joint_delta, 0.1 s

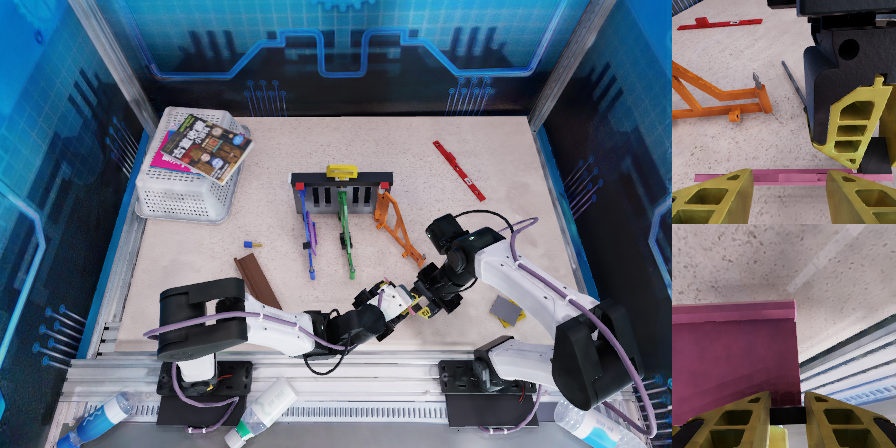R joints 25 72 43 -60 -26 76, 134 -160 95, -19 40 -90, -78 -61 -11, 15. L joints -80 101 40 33 -30 -4, 152 -110 105, 61 -67 -42, -78 -61 -16, 36. Camera -151 12 970, 49 1 -87, 0 -100 -1

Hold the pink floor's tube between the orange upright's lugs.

R500500501500500500485 L498502500501499498468
